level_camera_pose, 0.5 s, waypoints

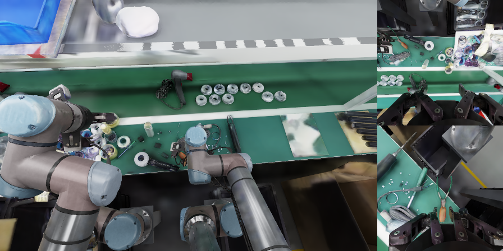R 54 874 218, 0 100 0, -64 0 -77, 36. L -300 561 276, -7 90 44, -100 -3 -9, 87. Camera 968, 4 91 42, 100 -5 0
R513719304500600500436500423036 L425640319493590544400497491087

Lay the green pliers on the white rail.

R513738303500600500437500422036 L425640319493590544400497491088
